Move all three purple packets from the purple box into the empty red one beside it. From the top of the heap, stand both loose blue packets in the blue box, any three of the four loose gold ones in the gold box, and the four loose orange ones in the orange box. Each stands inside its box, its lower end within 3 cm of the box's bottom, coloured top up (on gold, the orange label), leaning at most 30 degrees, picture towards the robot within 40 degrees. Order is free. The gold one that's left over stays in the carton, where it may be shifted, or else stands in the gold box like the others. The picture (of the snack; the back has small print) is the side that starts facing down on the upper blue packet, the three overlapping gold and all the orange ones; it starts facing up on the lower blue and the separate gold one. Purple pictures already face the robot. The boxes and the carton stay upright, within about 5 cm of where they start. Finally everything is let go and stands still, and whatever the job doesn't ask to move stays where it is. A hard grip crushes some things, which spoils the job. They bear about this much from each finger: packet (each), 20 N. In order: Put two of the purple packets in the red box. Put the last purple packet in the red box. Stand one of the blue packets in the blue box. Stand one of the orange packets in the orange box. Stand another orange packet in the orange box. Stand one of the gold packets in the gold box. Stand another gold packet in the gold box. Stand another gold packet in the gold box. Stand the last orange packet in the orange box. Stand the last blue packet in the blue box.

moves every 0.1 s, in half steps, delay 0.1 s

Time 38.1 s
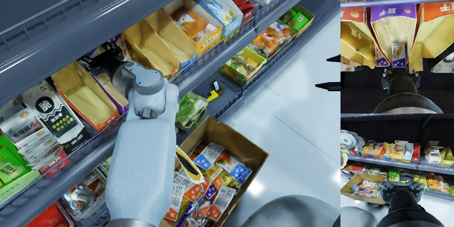C558 R597642374432559544553499585103e690601260 L442629388437522574424501435057e482602241

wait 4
L508484491
L518470484
L527456479
L530450479
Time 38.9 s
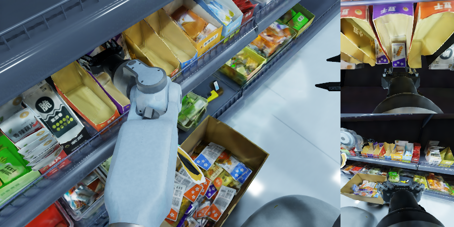C558 R597642374432559544553499585103e690601260 L444625385436522574425501434057e482601240

L534450474499500499500
L537452471497500497500
L544458470497498494500
L545464465495494493500
